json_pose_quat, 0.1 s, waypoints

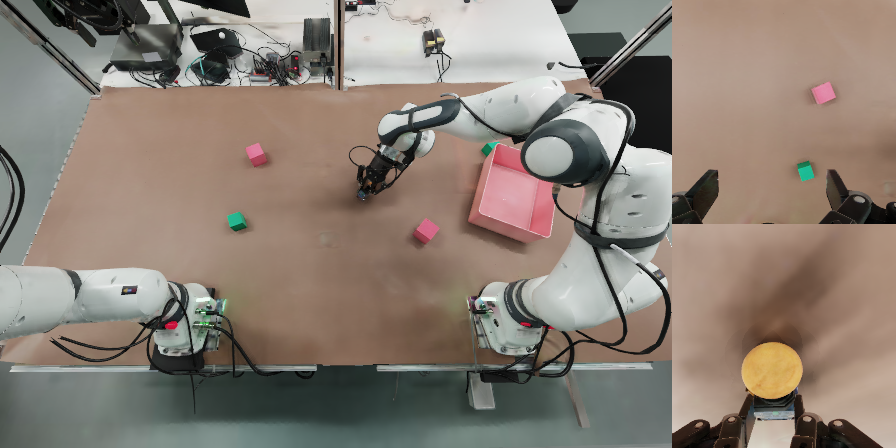R 411 -80 30, -48 45 -75, -70 -72 1, 32. L 503 491 555, 5 2 -100, 7 -100 -1, 85. Camera -52 20 935, 35 1 -94, 0 -100 -1
{"right": {"position": [0.411, -0.080, 0.030], "rotation": [0.128, -0.867, 0.354, 0.326], "gripper": 0.032}, "left": {"position": [0.503, 0.491, 0.555], "rotation": [0.007, -0.999, -0.033, -0.028], "gripper": 0.085}}

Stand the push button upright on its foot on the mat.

{"right": {"position": [0.413, -0.079, 0.032], "rotation": [0.129, -0.867, 0.352, 0.327], "gripper": 0.000}}
